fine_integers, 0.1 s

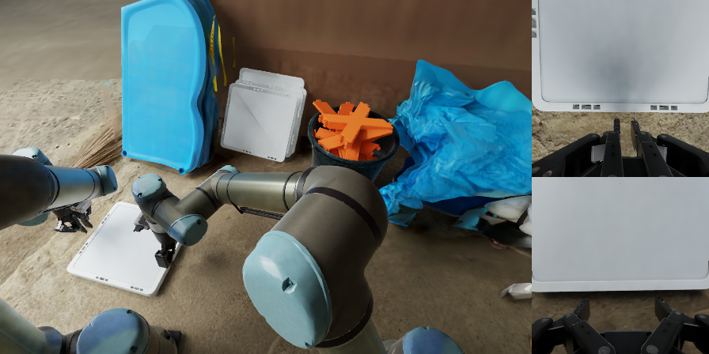R 285 297 33, 0 0 -100, 98 -19 0, 88. L 349 622 46, 0 0 -100, -98 19 0, 17. Camera -126 4 853, 67 4 -74, 6 -100 0
28455,29720,3311,24238,19968,12,8759,34913,62186,4632,19922,-24246,-7,1727

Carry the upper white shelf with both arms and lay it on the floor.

28434,29803,2724,24235,19965,18,8760,34825,62053,4002,19933,-24236,-7,0
